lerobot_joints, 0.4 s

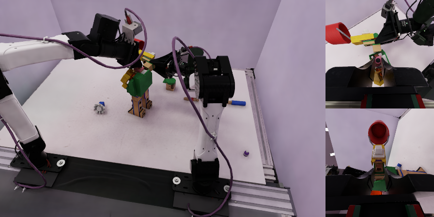R joints 11 109 58 53 -55 82, 410 -64 221, 41 91 3, 17 -4 -98, 31. L joints -45 90 82 -20 -4 -4, 344 -18 263, 68 -57 -46, -63 -78 3, 18. Camera -346 -219 727, 70 11 -71, 15 -99 0
{"right_j1.pos": 11.5, "right_j2.pos": 108.7, "right_j3.pos": 57.9, "right_j4.pos": 53.2, "right_j5.pos": -55.5, "right_j6.pos": 81.6, "right_grip.pos": 33, "left_j1.pos": -45.2, "left_j2.pos": 90.1, "left_j3.pos": 82.3, "left_j4.pos": -19.6, "left_j5.pos": -3.8, "left_j6.pos": -4.4, "left_grip.pos": 19}

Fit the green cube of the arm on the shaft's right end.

{"right_j1.pos": 11.5, "right_j2.pos": 109.6, "right_j3.pos": 58.1, "right_j4.pos": 55.0, "right_j5.pos": -55.4, "right_j6.pos": 81.5, "right_grip.pos": 21, "left_j1.pos": -45.0, "left_j2.pos": 90.6, "left_j3.pos": 81.6, "left_j4.pos": -20.4, "left_j5.pos": -2.3, "left_j6.pos": -4.6, "left_grip.pos": 4}
